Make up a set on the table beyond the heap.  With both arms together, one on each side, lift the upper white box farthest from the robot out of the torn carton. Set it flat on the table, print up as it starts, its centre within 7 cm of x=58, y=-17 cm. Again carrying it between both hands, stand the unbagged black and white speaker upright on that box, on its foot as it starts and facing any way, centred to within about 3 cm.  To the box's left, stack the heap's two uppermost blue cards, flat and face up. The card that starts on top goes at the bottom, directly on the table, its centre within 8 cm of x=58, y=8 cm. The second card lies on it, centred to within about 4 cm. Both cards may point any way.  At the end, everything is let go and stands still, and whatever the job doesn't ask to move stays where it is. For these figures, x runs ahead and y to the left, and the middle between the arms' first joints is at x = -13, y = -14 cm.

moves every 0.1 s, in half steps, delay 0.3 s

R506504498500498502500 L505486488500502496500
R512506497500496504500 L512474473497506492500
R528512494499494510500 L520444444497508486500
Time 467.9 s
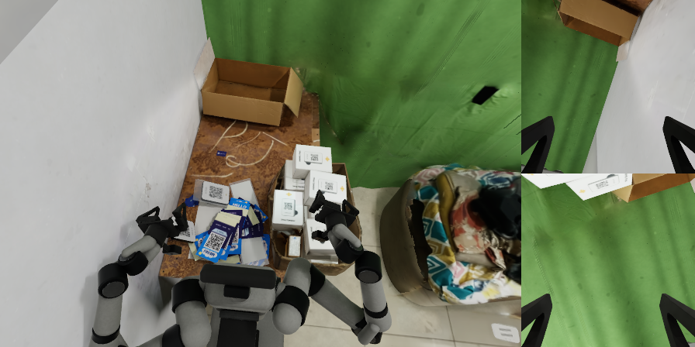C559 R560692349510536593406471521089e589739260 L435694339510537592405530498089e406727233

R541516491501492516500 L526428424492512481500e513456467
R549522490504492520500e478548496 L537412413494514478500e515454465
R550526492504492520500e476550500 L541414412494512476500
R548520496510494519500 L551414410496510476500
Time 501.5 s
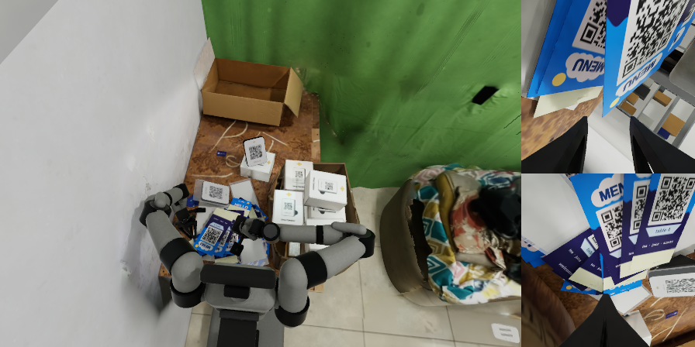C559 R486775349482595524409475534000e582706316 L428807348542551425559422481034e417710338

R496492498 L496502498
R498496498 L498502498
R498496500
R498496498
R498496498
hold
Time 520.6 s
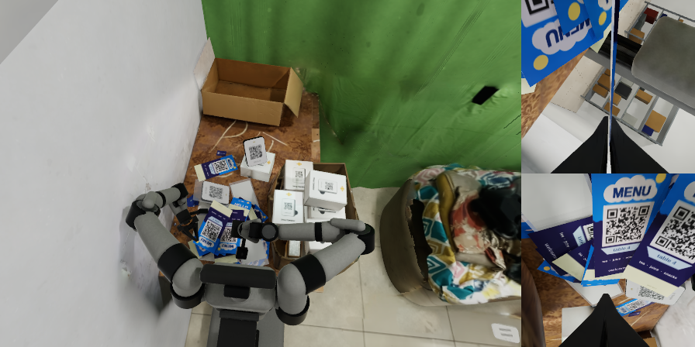C559 R484775348482593532402480503000e579699317 L437789341549544425554417487001e413697332

hold
hold
hold
hold
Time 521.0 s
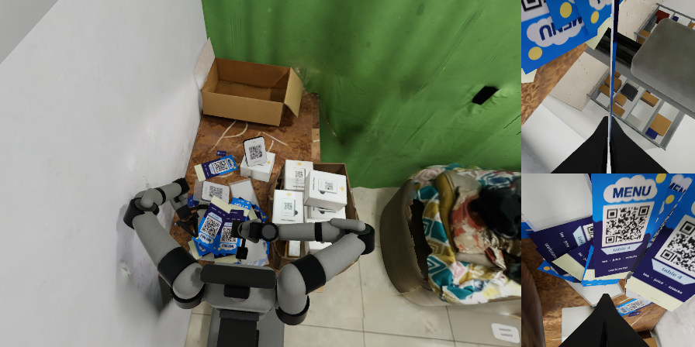C559 R484775348482593532402480503000e579699317 L437786342547547425557419485001e414692331

L500500526512502503499
L500498552522504504499
L506494604543504507499
L507492644561504507499
L515492661565502505499
L516498657560498501499
L520508655558492499499
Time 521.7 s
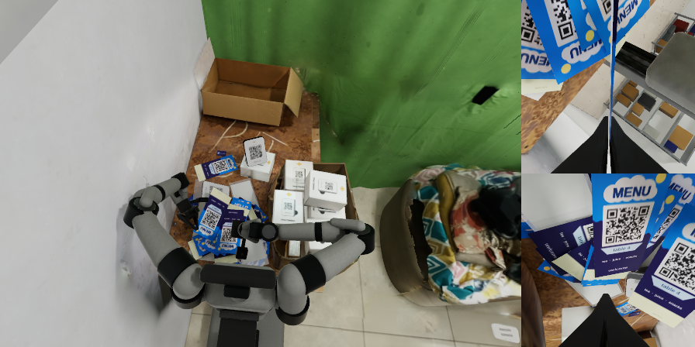C559 R484775348482593532402480503000e579699317 L436786359543567439561429465001e414691331

L522516649556488496499
L526526648556482494499
L526532648554476492499
L535540642553470488499
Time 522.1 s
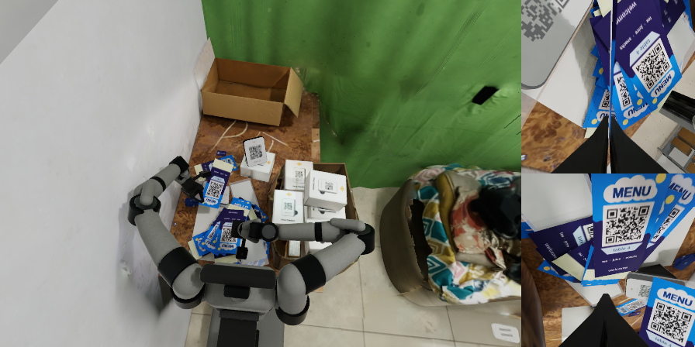C559 R484775348482593532402480503000e579699317 L439786391545586475563449441001e416693334

L543546639555466486499
L550550628551458482499
L556550622548452478499
L556546606540444471499
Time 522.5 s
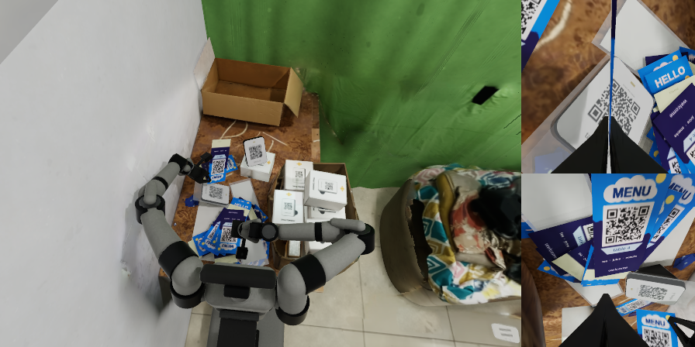C559 R484775348482593532402480503000e579699317 L445791422552583520573469439001e417703338

L557542592533438463499
L552536574523434458499
L549530560516434453499
L542520545506436447499
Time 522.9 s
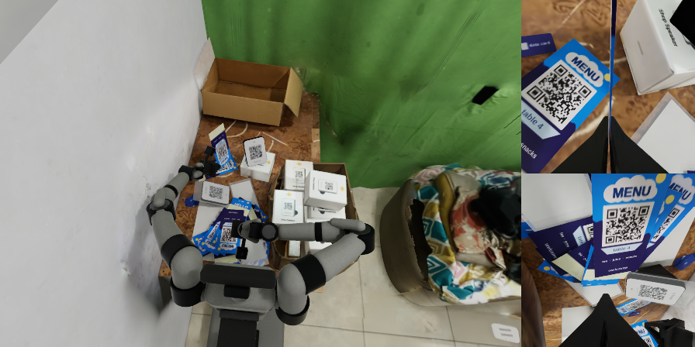C559 R484775348482593532402480503000e579699317 L454798446549560564587470462001e422720342

L535516533498438444499
L528510528491442440499
L528506526487446439499e546548500
L526502520479452435499e538534503
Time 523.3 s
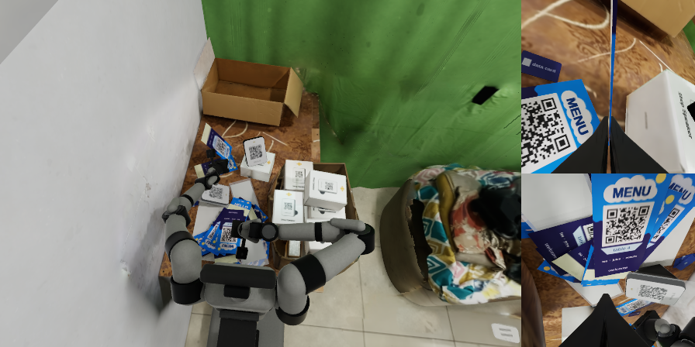C559 R484775348482593532402480503000e579699317 L461802456531541586580440499001e430735343

L525502514475456432499
L532498503470464430499
L534492497466470428499
L533494487467478432499
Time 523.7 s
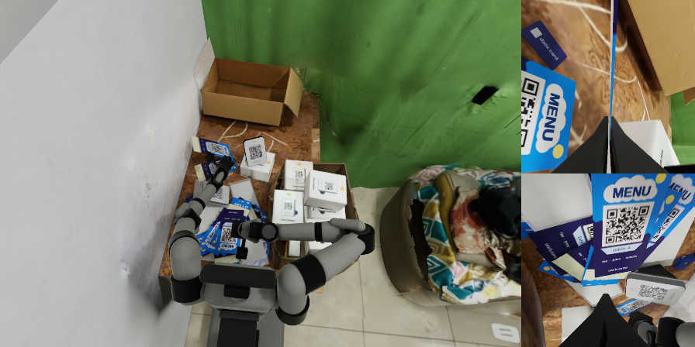C559 R484775348482593532402480503000e579699317 L464803460517542589540414532001e437742344

L533496481469482436499e509544483
L523514484480490455499e517540487
L511532489488496475499
L505544492493502491514
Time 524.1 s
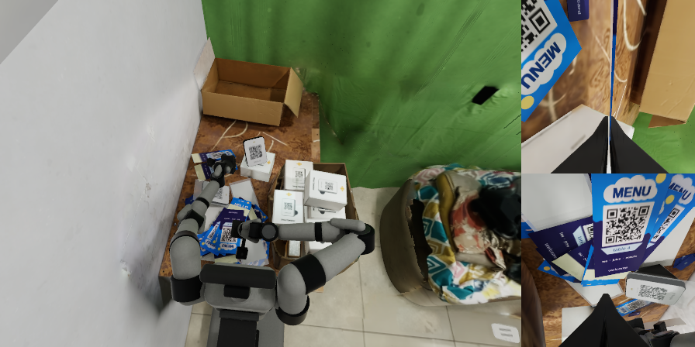C559 R484775348482593532402480503000e579699317 L469801459523552582490417555001e440745343

L498532498500502494505
L502520498e520512498
L510516495e517526489
L517530487502500498506
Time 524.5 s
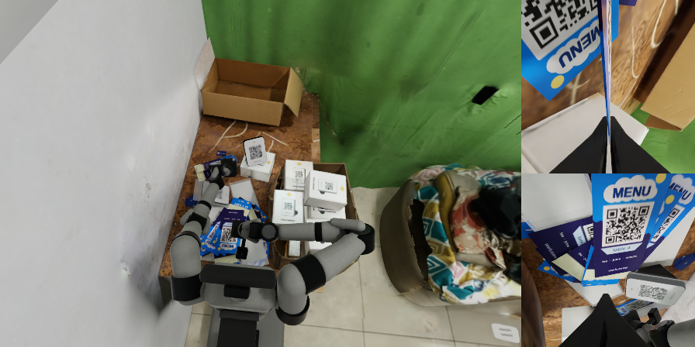C559 R484775348482593532402480503000e579699317 L470810456529555579481423561008e442749342

L519540480498502498506
L511538483498502500506
L507528489
L509514489502508500508
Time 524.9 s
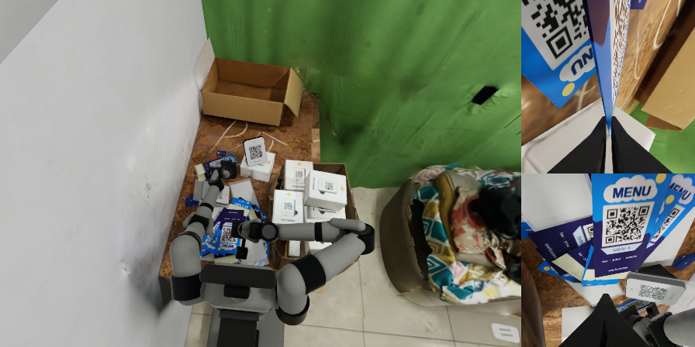C559 R484775348482593532402480503000e579699317 L471814454529553579480422559005e445751342

L511502487502514498506
L509496483502518500507
L502496480500518502505e482524481
L502502480498514500505e489520485
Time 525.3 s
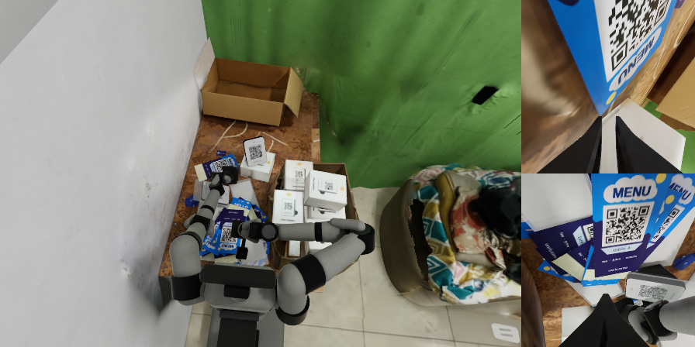C559 R484775348482593532402480503000e579699317 L473818452534553578483422560013e445752341

L499504486500510500500
L498500494
hold
hold
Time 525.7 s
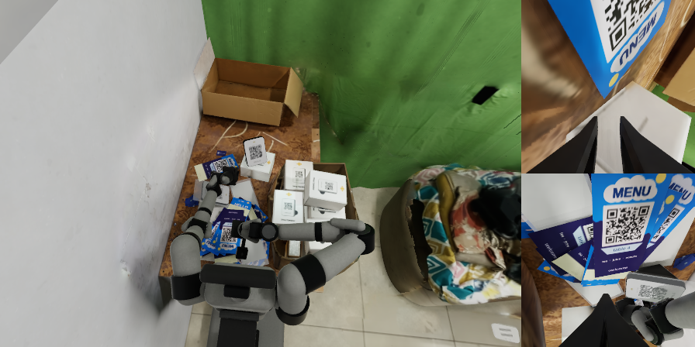C559 R484775348482593532402480503000e579699317 L474818448542553574489422561018e443754339

hold
hold
L500484506506508504500
L499468510514514505500
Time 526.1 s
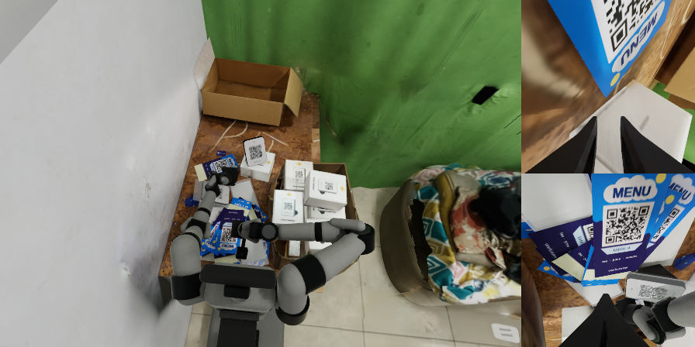C559 R484775348482593532402480503000e579699317 L474817448542552574490422561018e441754339

L487432513529528506515
L479408512539540505515
L463392495539546505540
L454390478533546505533
L456422471521534506535
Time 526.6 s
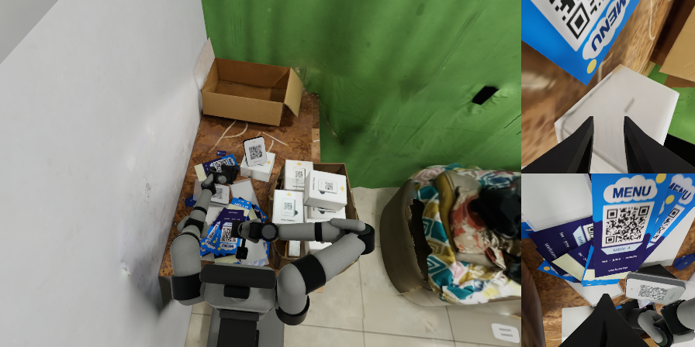C559 R484775348482593532402480503000e579699317 L473807449556541572503412548032e436751339

L468452474512522505518
L489474487506512502509
L500488496e492488503
L504496502
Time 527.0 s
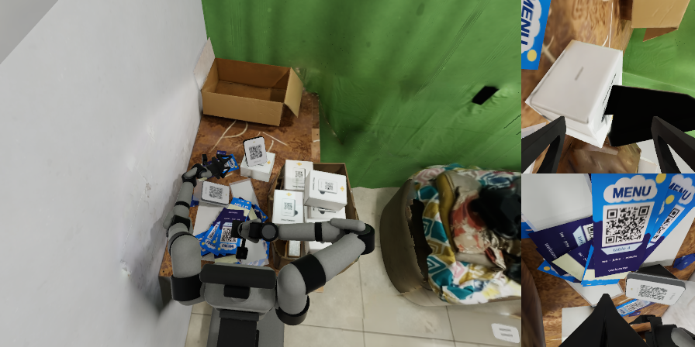C559 R484775348482593532402480503000e579699317 L465791444571534562517407531078e426746339

L498496504
L496494504
L498496504
hold
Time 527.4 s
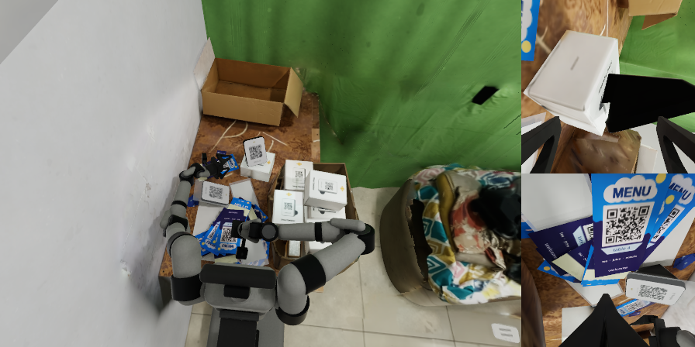C559 R484775348482593532402480503000e579699317 L466790443573533560518406530078e425745339

hold
hold
hold
hold
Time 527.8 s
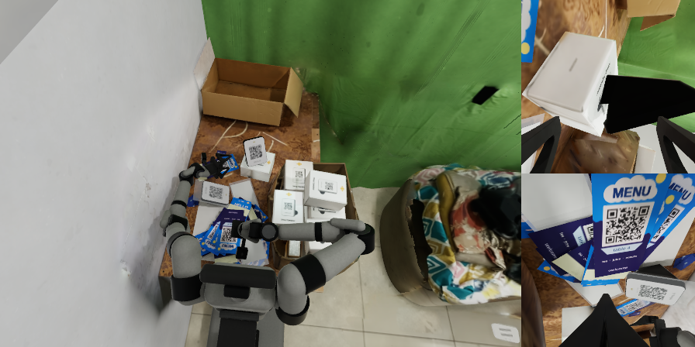C559 R484775348482593532402480503000e579699317 L466790443573533560517406530078e425745339

hold
hold
hold
hold
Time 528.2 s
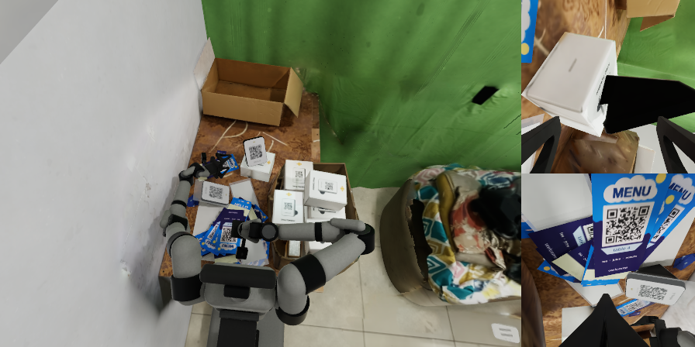C559 R484775348482593532402480503000e579699317 L466790443573532560517406530078e425745339

hold
hold
hold
hold
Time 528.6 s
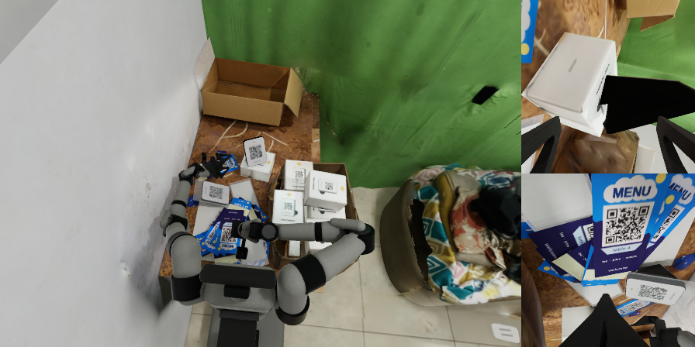C559 R484775348482593532402480503000e579699317 L466790443573532560517406530078e425745339

hold
hold
hold
hold
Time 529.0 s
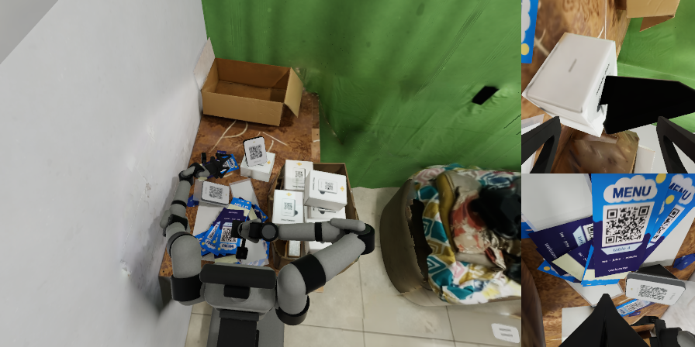C559 R484775348482593532402480503000e579699317 L466790443573532560517406530078e425745339

done
